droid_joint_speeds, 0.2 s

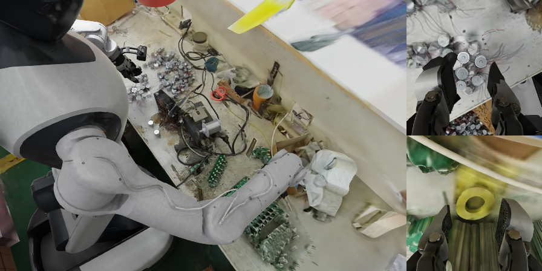R joints -32 -52 27 -53 -26 2 68, 486 -354 23, 6 2 -100, 19 -98 0, 52. L joints 144 -42 -119 -131 42 -11 -48, 228 360 138, 39 -18 -90, -42 -91 0, 31. Camera 97 -507 985, 25 45 -86, 87 -49 -1

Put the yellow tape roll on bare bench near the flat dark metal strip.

[-0.01, -0.06, -0.01, 0.12, -0.01, -0.04, -0.07, 0.56, 0.00, 0.00, 0.00, 0.00, 0.00, 0.00, 0.00, 0.75]
